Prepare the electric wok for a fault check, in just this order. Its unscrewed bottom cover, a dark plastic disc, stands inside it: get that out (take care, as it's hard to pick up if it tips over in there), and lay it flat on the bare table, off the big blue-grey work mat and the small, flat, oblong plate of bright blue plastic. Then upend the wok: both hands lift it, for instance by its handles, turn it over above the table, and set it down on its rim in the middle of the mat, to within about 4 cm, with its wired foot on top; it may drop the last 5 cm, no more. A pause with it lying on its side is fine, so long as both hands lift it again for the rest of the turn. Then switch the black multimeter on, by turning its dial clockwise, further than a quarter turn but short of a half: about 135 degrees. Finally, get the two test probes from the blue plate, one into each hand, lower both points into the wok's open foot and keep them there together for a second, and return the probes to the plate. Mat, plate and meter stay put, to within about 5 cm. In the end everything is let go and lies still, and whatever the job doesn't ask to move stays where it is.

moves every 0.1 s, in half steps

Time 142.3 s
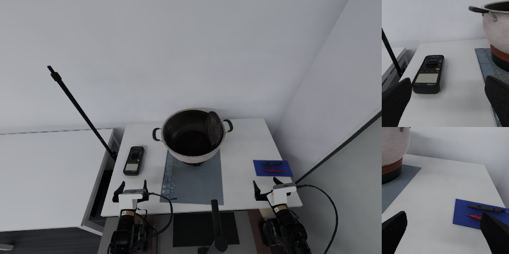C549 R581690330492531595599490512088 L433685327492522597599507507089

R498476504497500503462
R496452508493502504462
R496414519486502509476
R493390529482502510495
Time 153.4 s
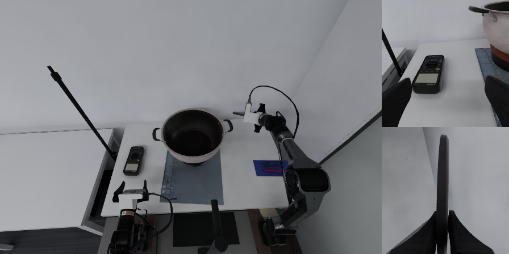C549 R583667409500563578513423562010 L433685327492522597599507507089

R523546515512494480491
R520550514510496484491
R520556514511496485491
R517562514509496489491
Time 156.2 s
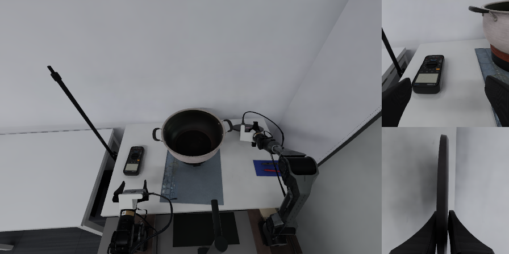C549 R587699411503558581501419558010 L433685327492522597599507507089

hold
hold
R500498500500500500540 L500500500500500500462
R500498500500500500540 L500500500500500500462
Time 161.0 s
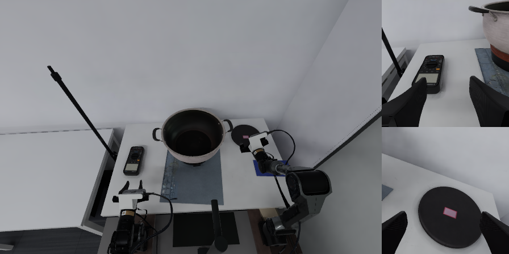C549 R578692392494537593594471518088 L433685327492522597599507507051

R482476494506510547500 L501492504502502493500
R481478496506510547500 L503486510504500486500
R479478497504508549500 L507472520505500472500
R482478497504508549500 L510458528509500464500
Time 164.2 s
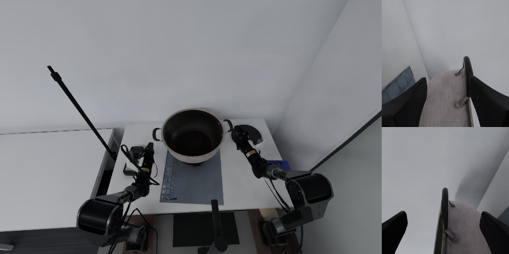C549 R556672388468503595514599501088 L447680371504512599517402512051

R498504504 L509444514518500490500
R500504506 L506444510519500495500
R500504506 L505444509517500496500
R500504506 L505444509517500496500
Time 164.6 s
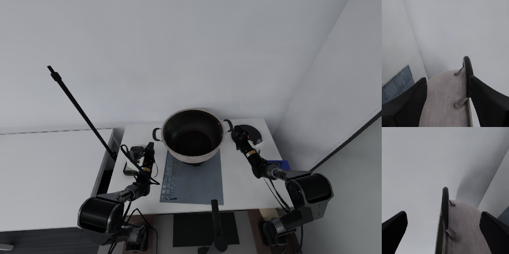C549 R555672388468503595513599501088 L447679372504512599515402511051

R501504504 L505444509517500496500
R501502504 L504452505516500497500
R501498504 L501466502512500498500
R503496503 L500480500506500500500
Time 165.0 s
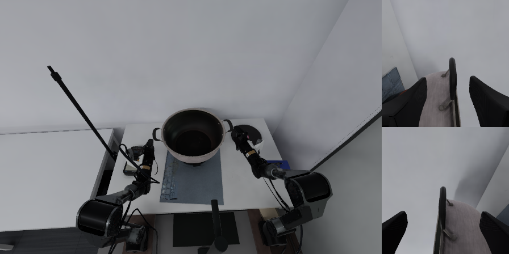C549 R555673388468504595514599501088 L448674373504506600514401505051

R501496502 L500492500
hold
hold
hold
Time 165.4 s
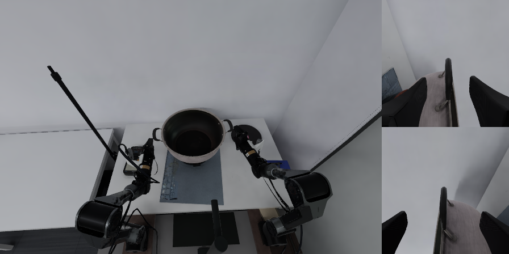C549 R555672388468504595514599501088 L448672373504504600514401503051

R498498513501500502460 L500502513
R495498525500500500460 L502502524
R489500540500500500473 L502502543
R487502547498500501493 L501508551497500500500
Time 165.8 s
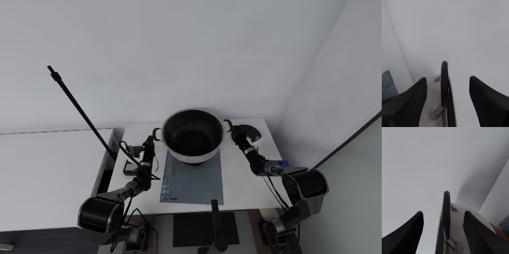C549 R554671393468502595514599503047 L448671377503503600514401502051

R491506536 L502510540
R492506531 L504510536
R492504528 L504506533
R491502526 L503506531
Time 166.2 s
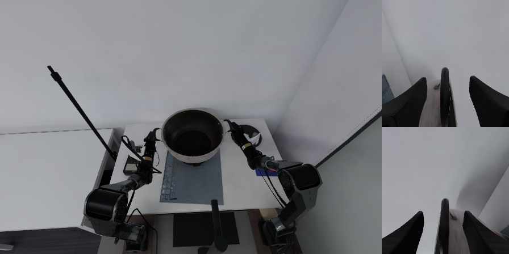C549 R553672399468502595514599502047 L448671383503503600513401503051

R492502522 L502506527500502500500
R494502515 L503506519
R495502512497502500500 L501504517
R495500512 L501498517
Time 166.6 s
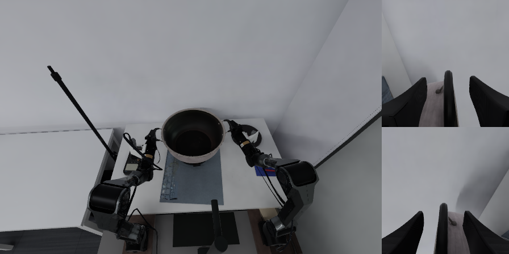C549 R552672402469503595514599502047 L448673387503504600514401503051

R494498515 L501496517
R494498515 L501496517
R495498510 L500496513
R497498503 L501498507
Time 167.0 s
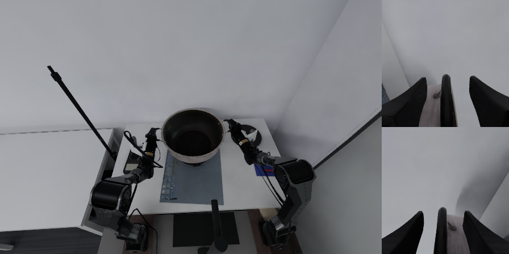C549 R551673405469503595514599501047 L448672389503503600514401502051

R497496500
R499496498
R499496498
R499496498
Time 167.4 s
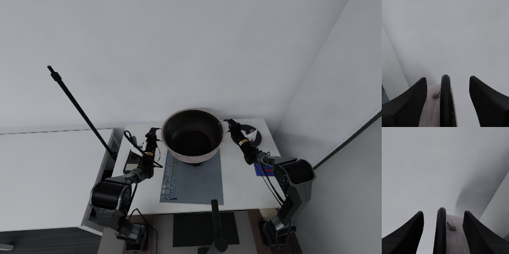C549 R551673405469504595514599501047 L448672390503503600514401502051

R499496498
R500494497
R500492497
R500492497
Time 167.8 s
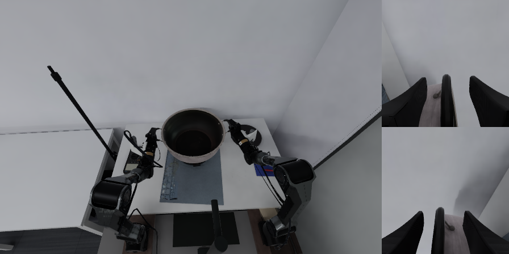C549 R551673405469505595515599500047 L449672390504503600513401503051

R500492497
R499494498
hold
hold
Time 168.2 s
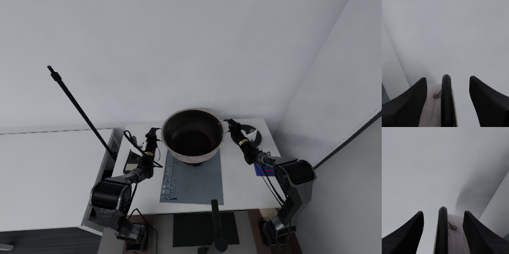C549 R551672405469504595514599501047 L449672390504503600513401503051

hold
hold
R500500500500500500460 L499500498500500500460
R500502500500500500460 L499500498500500500460
R500500500500500500469 L500500500500500500465
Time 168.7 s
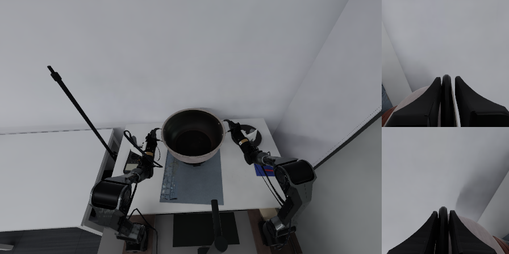C549 R551672405469504595514599501012 L448672390504504600513401503014

R500500500500500500488 L500500500500500500485
R500500500501500502488 L500496500502500499489
R500500500500500500488 L500496500500500500489
L500496500500500500489
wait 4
R502478499503500500490 L500476500503500500490
R502456499 L500454500
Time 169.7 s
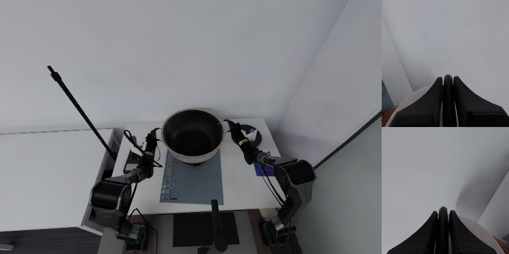C549 R551672405469505595514599500012 L448672390504505600514401504013

R507442496500502500490 L504438502502502499490
R510426494498504501490 L507426505502504499490
R517412489494506500490 L513414512496506498490
R521400488492508499490 L517400517493508498490
